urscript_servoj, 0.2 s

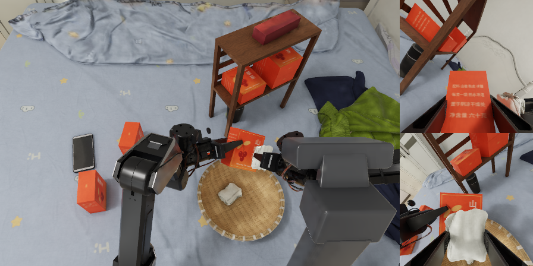R joints 59 101 -65 -2 -33 47, 319 -17 231, 61 33 -72, 0 -91 -42, 42. L joints -21 112 -41 -69 -43 -25, 390 58 204, 38 -91 -16, -61 -37 70, 49. Camera 0 194 876, 53 -4 -85, -4 -100 2
servoj([1.0360, 1.7545, -1.1388, -0.0268, -0.5737, 0.8137]) # right
rq_move(140) # right
servoj([-0.3676, 1.9535, -0.7182, -1.2059, -0.7590, -0.4338]) # left
rq_move(122) # left

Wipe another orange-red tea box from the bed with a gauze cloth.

servoj([1.0407, 1.7524, -1.1369, -0.0419, -0.5846, 0.8270]) # right
rq_move(255) # right
servoj([-0.3881, 1.9554, -0.6999, -1.2559, -0.7641, -0.4540]) # left
rq_move(238) # left
